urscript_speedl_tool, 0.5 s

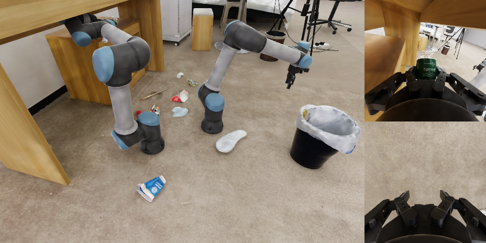R 767 703 1287, -3 100 -1, -30 -2 -95, 85. L -434 301 1281, 51 35 79, 86 -20 -46, 58. Camera 885, 0 63 78, 100 0 0

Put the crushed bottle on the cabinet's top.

speedl(in_tool([0.000, 0.000, 0.000, 0.00, 0.00, 0.00]), a=5) # right
rq_move(0) # right
speedl(in_tool([0.151, -0.302, 0.103, 0.42, 0.04, 0.18]), a=5) # left
rq_move(196) # left
